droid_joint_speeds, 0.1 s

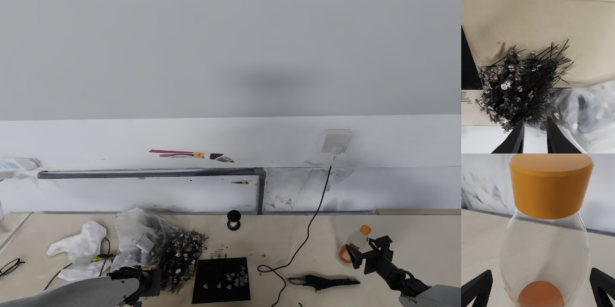R joints -29 -62 80 78 -70 28 -6, 571 -398 124, 90 27 -34, 28 -96 0, 87. L joints 33 69 -78 -111 -75 -17 46, 424 319 152, 35 3 -94, -6 100 1, 20. Torso joints -140. Base. Camera 157 61 926, 75 1 -66, 1 -100 -1

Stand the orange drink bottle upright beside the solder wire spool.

[-0.01, 0.01, 0.00, 0.00, -0.01, 0.00, 0.02, 0.42, 0.00, 0.00, 0.00, 0.00, 0.00, 0.00, 0.00, 0.78, 0.000, 0.000, 0.000, 0.00]
